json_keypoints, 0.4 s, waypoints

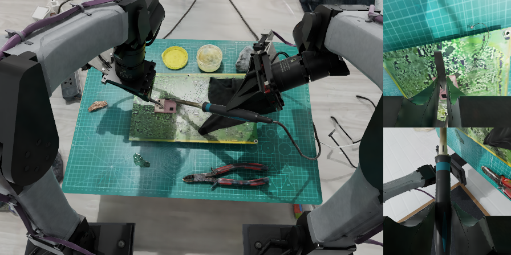R 254 -85 150, -13 87 -48, -23 -50 -83, 21. L 326 112 62, 1 21 -98, 96 -27 -5, 8. Camera 23 -8 631, 36 1 -93, 1 -100 -1
{"right": {"points": [269.3, -188.9, 208.2, 258.4, -74.7, 167.3, 248.8, -95.4, 133.0]}, "left": {"points": [324.8, 87.0, 179.3, 339.1, 108.3, 61.2, 312.2, 115.9, 62.7]}}

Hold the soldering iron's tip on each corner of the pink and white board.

{"right": {"points": [276.9, -152.5, 194.4, 256.4, -48.2, 137.8, 257.8, -59.0, 120.9]}, "left": {"points": [326.8, 92.6, 179.1, 341.4, 118.0, 62.3, 322.1, 123.3, 62.8]}}
